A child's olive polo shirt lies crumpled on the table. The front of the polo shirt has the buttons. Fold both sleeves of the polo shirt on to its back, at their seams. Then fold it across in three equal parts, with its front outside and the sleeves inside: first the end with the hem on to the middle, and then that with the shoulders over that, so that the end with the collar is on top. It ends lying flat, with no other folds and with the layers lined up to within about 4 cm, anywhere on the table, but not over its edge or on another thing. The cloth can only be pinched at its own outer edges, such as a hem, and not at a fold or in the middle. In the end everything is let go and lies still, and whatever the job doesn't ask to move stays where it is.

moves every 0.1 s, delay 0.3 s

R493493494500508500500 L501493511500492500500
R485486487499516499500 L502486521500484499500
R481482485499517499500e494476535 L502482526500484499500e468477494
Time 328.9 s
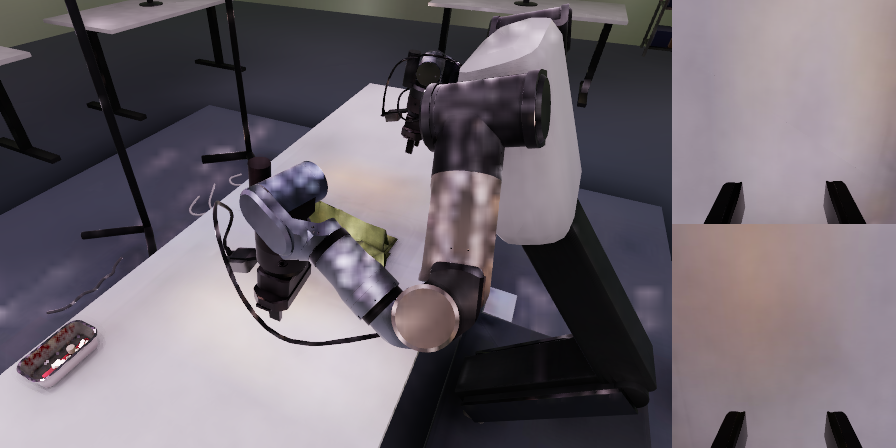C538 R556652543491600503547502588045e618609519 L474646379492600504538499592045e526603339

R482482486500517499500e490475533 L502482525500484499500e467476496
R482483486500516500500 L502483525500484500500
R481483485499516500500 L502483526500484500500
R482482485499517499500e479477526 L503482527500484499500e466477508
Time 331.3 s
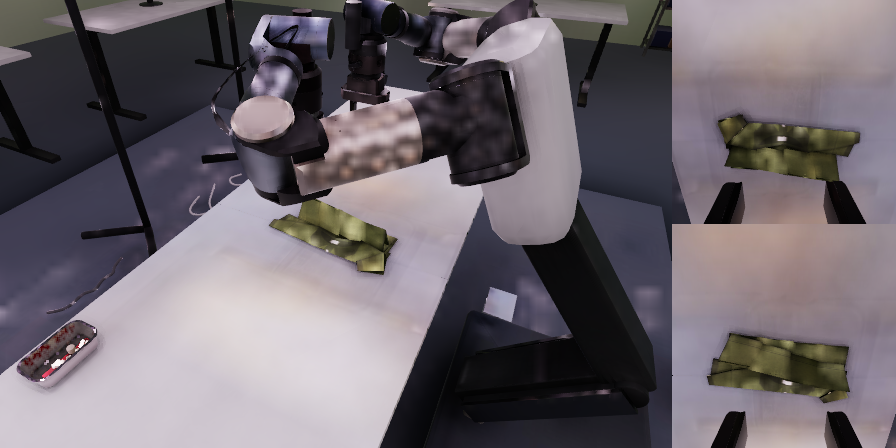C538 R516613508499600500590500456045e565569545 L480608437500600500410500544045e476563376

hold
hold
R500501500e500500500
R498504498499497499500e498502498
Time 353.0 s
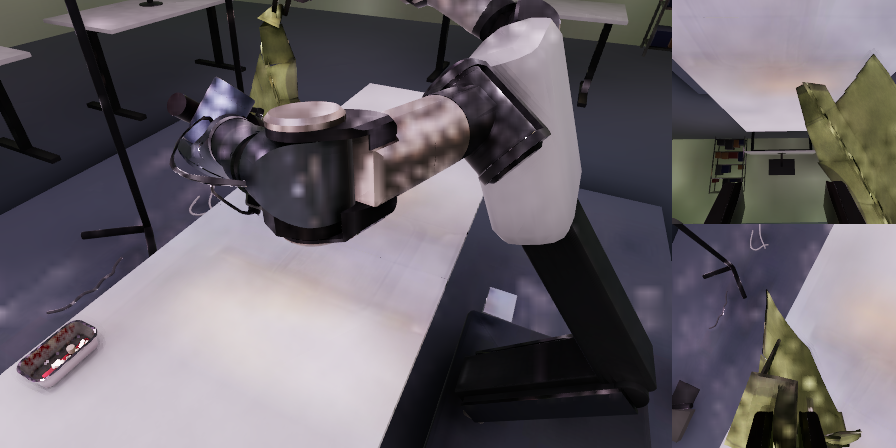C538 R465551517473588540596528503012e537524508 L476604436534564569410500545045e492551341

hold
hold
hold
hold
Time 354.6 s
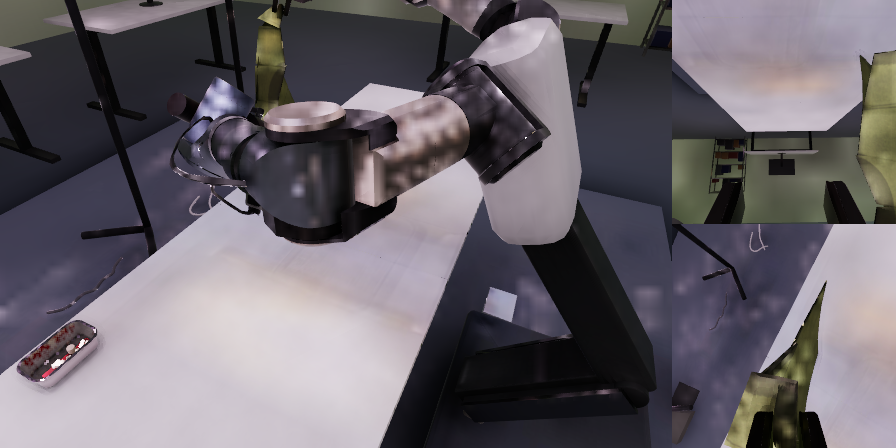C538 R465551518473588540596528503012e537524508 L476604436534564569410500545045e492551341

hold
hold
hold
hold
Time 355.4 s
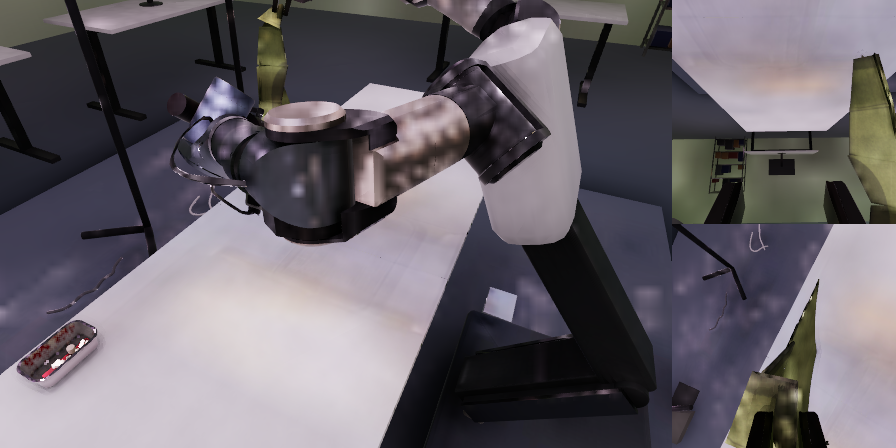C538 R465551518473588540596528503012e537524508 L476604436534564569410500545045e492551341

hold
hold
hold
hold
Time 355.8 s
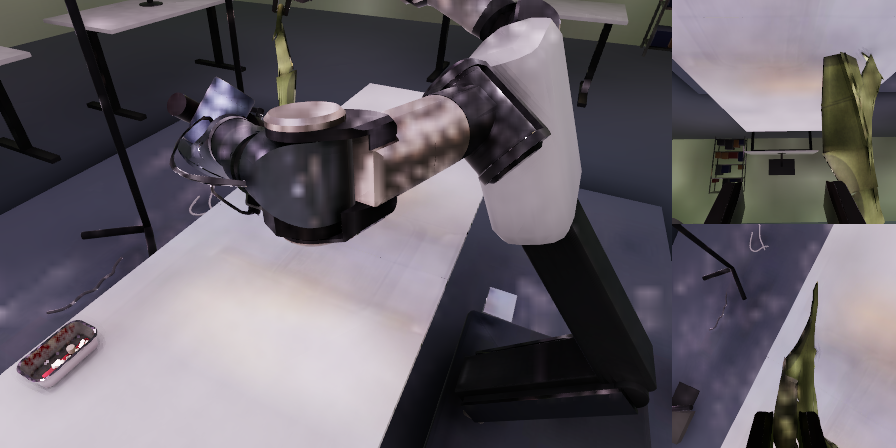C538 R465551518473588540596528503012e537524508 L476604436534564569410500545045e492551341

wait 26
R500500500500500500500 L499501500500500499500e498502502
L498505501500501497500e495507506
L497511504501503493500e490513512
L496515506501505491500e485517519
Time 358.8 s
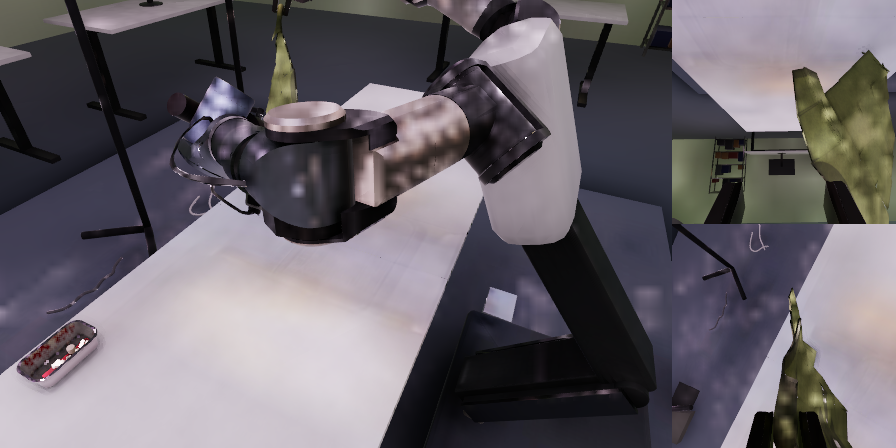C538 R465551518473588540596528503012e537524508 L476604436534564569410500544045e491551341

L497519509500507490500e483519526
L499520511499509489500e481518533
L501520513499511489500e480516540
L501518514498512492500e481511545
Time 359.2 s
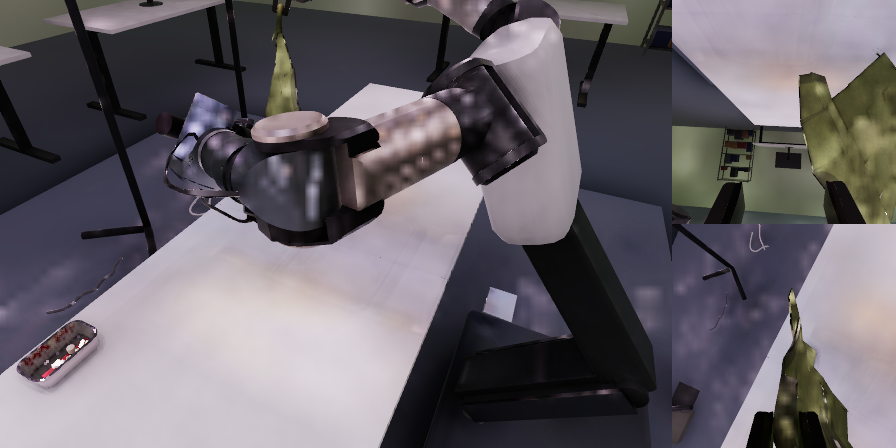C538 R465551518473588540596528503012e537524508 L474609437544560567413509549045e487556347

L501515513497513494500e483506548
L500509512496514496500e486501550
L497504511496513499500e489496549
L495499510496512501500e493493544
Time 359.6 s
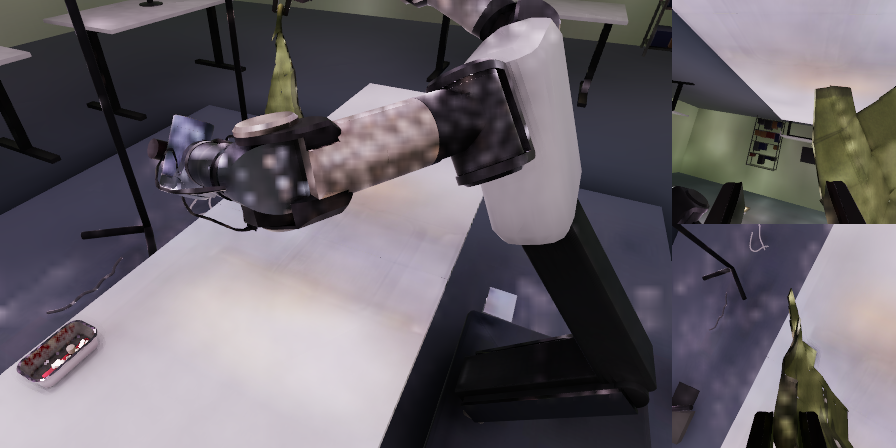C538 R465551518473588540596528503012e537524508 L475617441562554557424521562045e480562362

L494497508496510503500e496492538
L495495507497508503500e498492528
L496495504499505502500e500495517
L498498502e500498506
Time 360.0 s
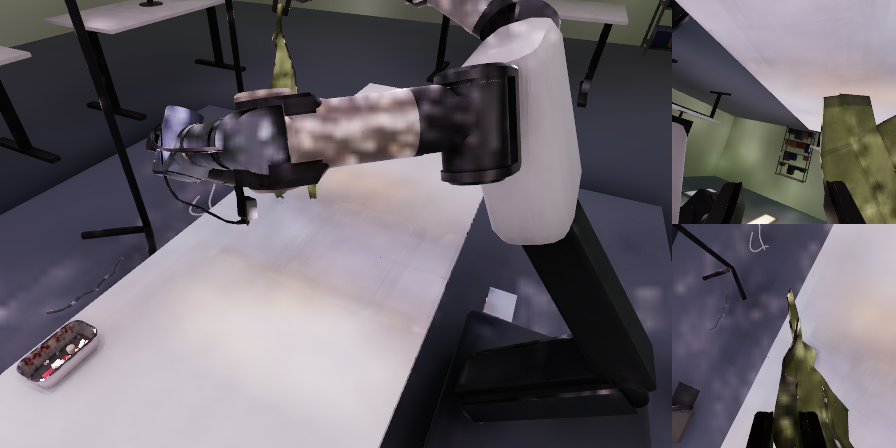C538 R465551518473588540596528503012e537524508 L474619445572556542437526573045e476561380

hold
hold
hold
hold
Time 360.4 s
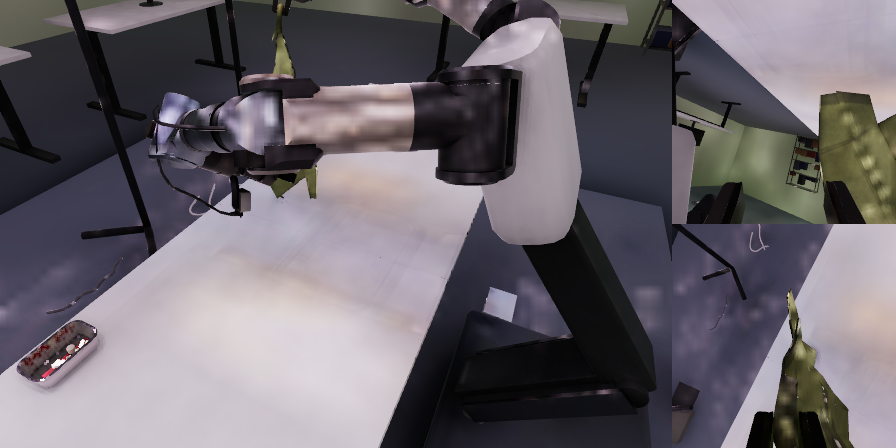C538 R465551518473588540596528503012e537524508 L472617446573558537441526576045e475559387

L502504504501498500480
L504508508502496500480
L506510508502496499489
L505509509502496499500
L505509509502496499500
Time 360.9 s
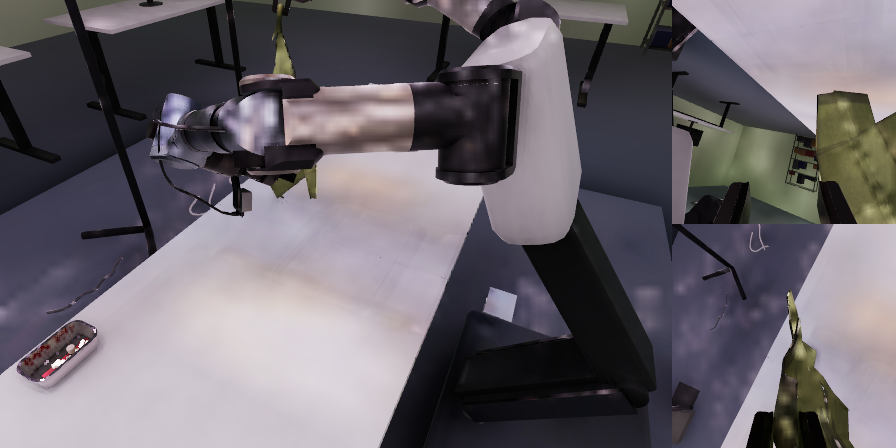C538 R465551518473588540596528503012e537524508 L473618448572558538439525576032e475560386

L505510509502496499500
L505510509503495499500
L505510509503495499500
L505509509503496500500
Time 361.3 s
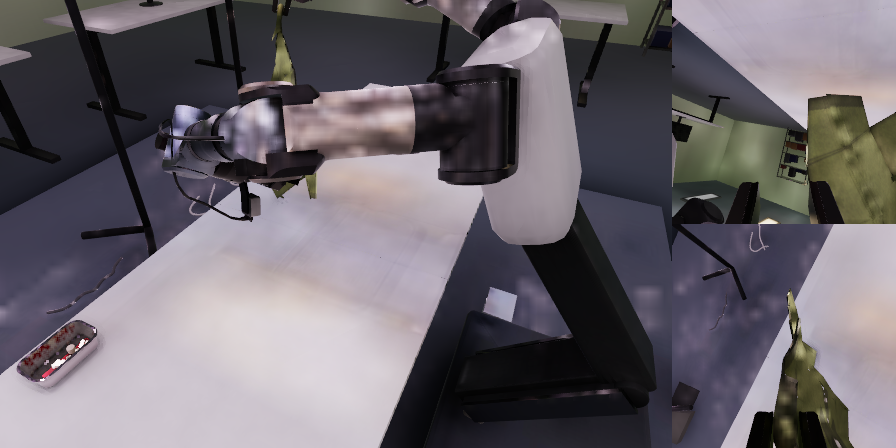C538 R465551518473588540596528503012e537524508 L475623451570556544436523573026e475562385

L505509509502496500500
L505509509502496499500
L505509508502496499500
L505508508503497499500e502512494
